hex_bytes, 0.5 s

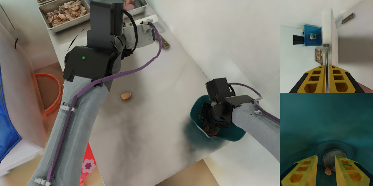R 275 704 265, 11 97 24, 92 -1 -40, 28. L -56 391 406, 7 50 86, 24 83 -50, 4. Camera 750, 0 88 47, 100 0 0

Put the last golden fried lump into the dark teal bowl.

8FC5C33798B58ED6EBB0B8007FC801800800800FFF
